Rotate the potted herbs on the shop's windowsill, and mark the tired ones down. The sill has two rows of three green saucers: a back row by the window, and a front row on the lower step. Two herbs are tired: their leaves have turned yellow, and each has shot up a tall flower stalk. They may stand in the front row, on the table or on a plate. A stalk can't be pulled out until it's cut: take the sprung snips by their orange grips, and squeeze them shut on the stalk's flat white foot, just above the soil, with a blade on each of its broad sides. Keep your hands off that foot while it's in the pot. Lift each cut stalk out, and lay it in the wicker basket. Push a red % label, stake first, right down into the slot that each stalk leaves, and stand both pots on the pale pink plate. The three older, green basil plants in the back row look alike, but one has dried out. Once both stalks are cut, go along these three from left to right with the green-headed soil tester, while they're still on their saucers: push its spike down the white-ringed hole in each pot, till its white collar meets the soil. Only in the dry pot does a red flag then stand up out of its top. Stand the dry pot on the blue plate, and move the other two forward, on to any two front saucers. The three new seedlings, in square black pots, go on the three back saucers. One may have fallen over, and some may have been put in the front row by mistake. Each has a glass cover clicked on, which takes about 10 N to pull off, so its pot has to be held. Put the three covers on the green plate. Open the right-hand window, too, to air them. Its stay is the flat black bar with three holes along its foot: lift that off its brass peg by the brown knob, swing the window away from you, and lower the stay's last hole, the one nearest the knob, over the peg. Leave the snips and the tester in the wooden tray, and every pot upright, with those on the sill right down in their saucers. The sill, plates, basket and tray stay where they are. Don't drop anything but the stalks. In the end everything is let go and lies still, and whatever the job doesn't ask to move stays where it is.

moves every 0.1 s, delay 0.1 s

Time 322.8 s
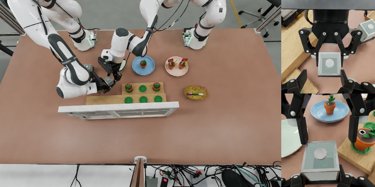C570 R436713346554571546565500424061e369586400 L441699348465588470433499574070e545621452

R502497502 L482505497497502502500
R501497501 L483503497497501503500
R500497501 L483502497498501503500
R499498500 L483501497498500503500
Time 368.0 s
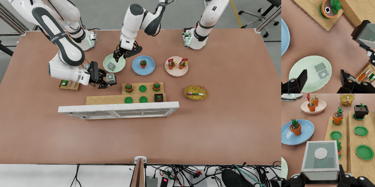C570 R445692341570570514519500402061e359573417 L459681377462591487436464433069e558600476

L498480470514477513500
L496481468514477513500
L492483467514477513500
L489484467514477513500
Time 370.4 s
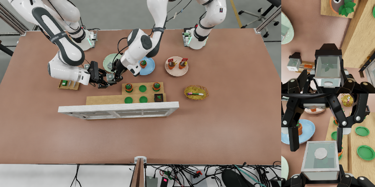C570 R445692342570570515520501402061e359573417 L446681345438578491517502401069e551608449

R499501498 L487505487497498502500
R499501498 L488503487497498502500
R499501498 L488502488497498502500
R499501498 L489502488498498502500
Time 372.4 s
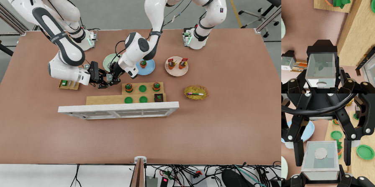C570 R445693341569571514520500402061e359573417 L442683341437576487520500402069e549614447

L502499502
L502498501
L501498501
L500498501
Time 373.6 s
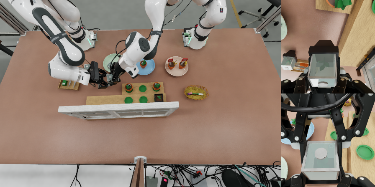C570 R445693341570570514519500402061e359573417 L443683342437576488519501402049e549613447

L500501500499500500485
hold
hold
hold
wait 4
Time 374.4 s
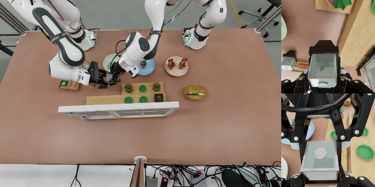C570 R445692341570570514519500402061e359573417 L443683342437576487520500402049e549613448

hold
L500496499
L500490499
L500485499
L500480499
L499472500
R499501502 L499464501
R498503503 L498457502
R496505504 L498450503
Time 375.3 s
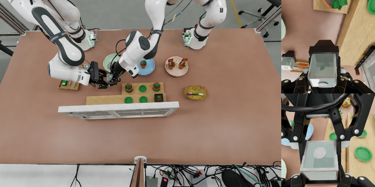C570 R446691340570570513519500402061e360573417 L444681341437577486519498402049e549611448

R495507505 L507440506
R494508506 L518436509503500501490
R495506504 L529444510504500499490
R496504502 L535452511504500499490
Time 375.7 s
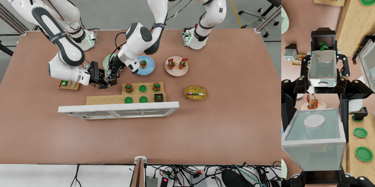C570 R446692341570570514519501402061e360573417 L445666341436575486519497402049e552606450

R497502501 L527469509504499498490
R498500500 L517483508503499498490
L508493506502500498490
L504497503
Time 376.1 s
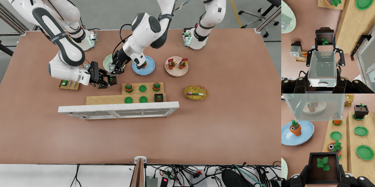C570 R445692341570570514519501402061e360573417 L452657343435575487519499402049e557598453

L503497501
L502495500
L502494500
L500495500
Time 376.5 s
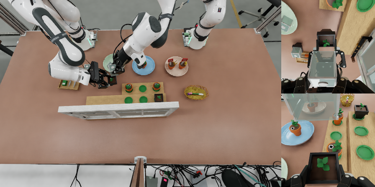C570 R445692341570570514519501402061e360573417 L453657344436576488519500402049e557598453

L499496500
L498498500
L497499499
L498500499
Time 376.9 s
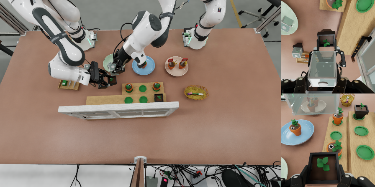C570 R445692341570570514519501402061e359573417 L453656344437576488519500402049e557597454

L499501498
L499501498
L500502498
L500502498
L500502498
L500502498
L500502498
L500502498
L500502498
L499501498
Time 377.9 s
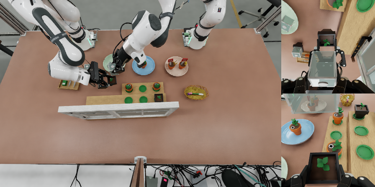C570 R445692341570570514519500402061e359573417 L453656344437576488519500402049e557597454

hold
hold
hold
hold
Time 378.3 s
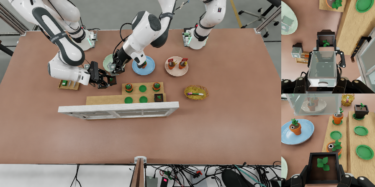C570 R445692341570571514519500402061e360573417 L453656344437577488519500402049e557598453

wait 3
L507509510
L515518520501501500490
L522526530501502501490
L522523530
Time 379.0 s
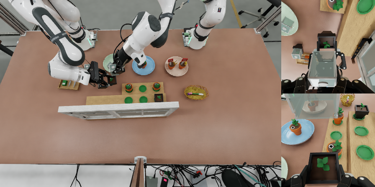C570 R445692341570570514519500402061e360573417 L454659345438578488519500402049e557598455

L523521534499503503490
L523520537499503504490
L524522541499503504490
L522518536500503504490
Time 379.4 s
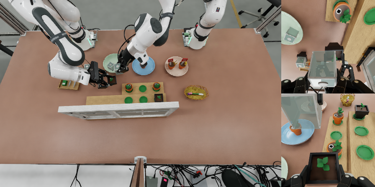C570 R445692341570570514519500402061e360573417 L458667352439579489517500401049e558597461

L520520537500503504490
L518522538500503504490
L518526540500503504490
L515522536500503504490
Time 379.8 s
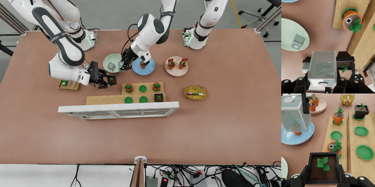C570 R445692341570570514519500402061e360573417 L462674361439579491515500401049e560595467

L512525538500503504490
L508527540500503504490
L506531543500504504490
L506526537500503503490
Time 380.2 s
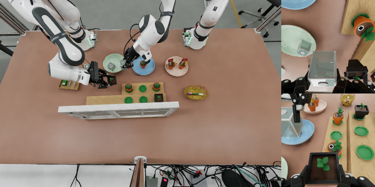C570 R445692341570570514519500402061e360573417 L463682370438578492512500401049e561595471

L504527537500503503490
L500527537500503503490
L497531539499503502490e503503516
L499526533499503502490e502503515
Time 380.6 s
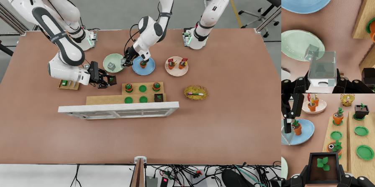C570 R445692341570570514519500402061e360573417 L461691379437577495509502400049e561595474

L496528531498502501490
L493531528497502500490
L489535529496502500490
L490530524496502500490
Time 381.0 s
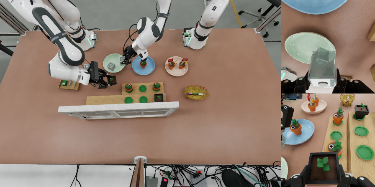C570 R445692341570570514519500402061e360573417 L458698389436577499506504400049e560598477

L485530522495502500490
L481529522495502500490
L477531523495502501490
L480527518496502501490
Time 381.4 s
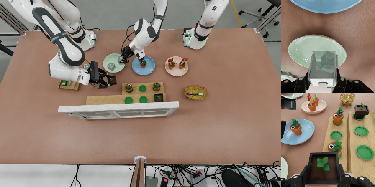C570 R445692341570570514519500402061e360573417 L453706396436577500504504400049e558603479

L483525514496501500490
L484521509496501500490
L487521506497500501490
L490521504498499501490
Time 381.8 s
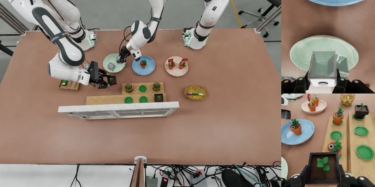C570 R445692341570570514519500402061e360573417 L447713402436577501501502400049e555609481

L494519502498498501490
L498518499497498501490
L499514499497498501490
L501512499497499501490
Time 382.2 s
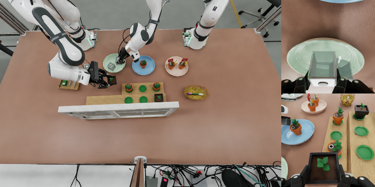C570 R445692341570570514519500402061e360573417 L445719403437577501501503400049e553613481

L501511499497499502490
L501510499497499502490
L501511499497499502490
L501509499497500501490
